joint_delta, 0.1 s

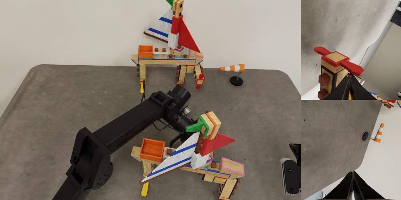R joints -23 45 55 -47 -15 -118, 255 -363 252, 78 -6 -62, 62 23 75, 0. L joints -42 146 136 -56 54 -58, 323 -174 118, -38 -76 -53, 25 -64 73, 0. Camera 6 11 716, 65 0 -76, 2 -100 1

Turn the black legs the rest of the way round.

L510522524492474518500
